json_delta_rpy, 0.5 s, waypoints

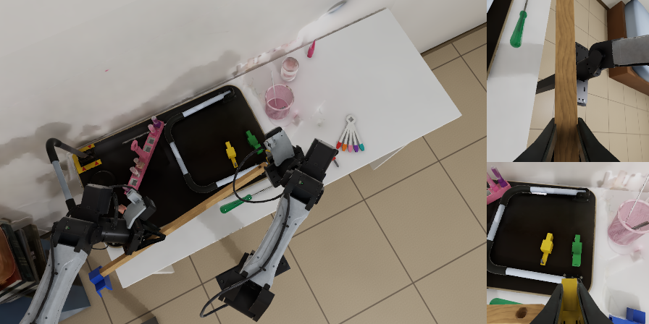R 245 -422 237, 71 8 -70, 12 -99 1, 12. L 192 -77 210, -39 -70 -60, -78 -9 61, 16. Camera 15 -224 1249, 23 -12 -97, -45 -89 0

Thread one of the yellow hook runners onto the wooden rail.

{"right": {"position": {"x": -0.5, "y": 3.0, "z": -3.8}, "rotation": {"roll": 0.2, "pitch": 0.3, "yaw": -0.1}, "grip": 0.00}, "left": {"grip": 0.00}}
